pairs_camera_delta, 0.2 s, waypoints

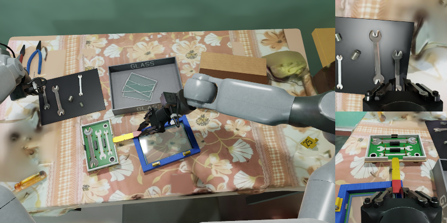R -102 77 925, -64 47 60, -28 -88 39, 20. L -497 -72 994, -10 16 98, -93 34 -15, 17. Camera 916, 0 -41 -91

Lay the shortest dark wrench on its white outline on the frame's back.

R: grip=-20 | L: position x=+1 y=+4 z=+7 grip=-1
